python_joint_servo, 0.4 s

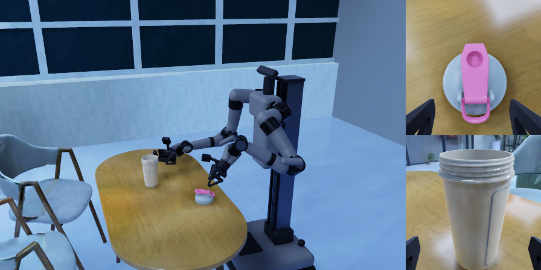R joints 1 15 -5 -95 13 -1 -44, 627 -66 104, 64 77 0, 77 -64 -1, 89. L joints 16 45 24 -149 53 84 -1, 442 242 104, 53 -21 -82, -36 -93 0, 62. Torso joints 518. Base. Camera 942 1688 900, -29 -89 -34, -95 31 0
right.servo_j([0.014, 0.256, -0.095, -1.657, 0.235, -0.016, -0.772])
right.gripper.move(0.089)
left.servo_j([0.283, 0.781, 0.415, -2.606, 0.927, 1.465, -0.022])
left.gripper.move(0.062)
torso.move(0.518)
base.move(0.000, 0.000, 0.000)

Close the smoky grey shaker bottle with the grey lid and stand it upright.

right.servo_j([0.001, 0.240, -0.098, -1.627, 0.220, -0.029, -0.770])
left.servo_j([0.285, 0.782, 0.394, -2.606, 0.930, 1.456, -0.004])
left.gripper.move(0.063)
